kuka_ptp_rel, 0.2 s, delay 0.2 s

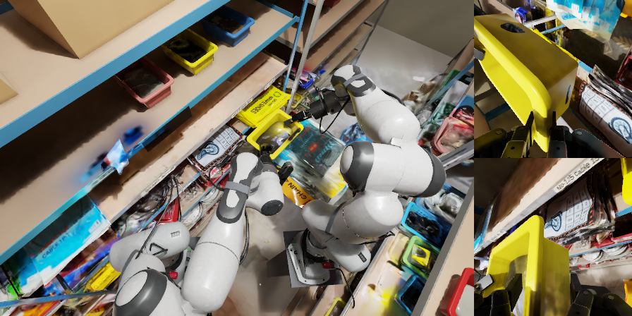R joints -57 4 41 -122 49 97 -67, 497 -241 335, -4 82 -56, 49 -48 -73, 60. L joints 15 -44 -72 -148 39 164 17, 373 -102 339, 88 -3 -48, -42 45 -79, 19. Camera -118 21 1198, 46 -2 -89, -6 -100 -1

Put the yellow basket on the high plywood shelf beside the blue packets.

R: PTP_REL {A1 -0.01, A2 0.00, A3 -0.04, A4 -0.17, A5 -0.04, A6 0.07, A7 -0.17}
R: GRIP(60.5)
L: PTP_REL {A1 -0.05, A2 0.08, A3 0.08, A4 0.01, A5 0.11, A6 -0.05, A7 -0.05}
L: GRIP(0.0)
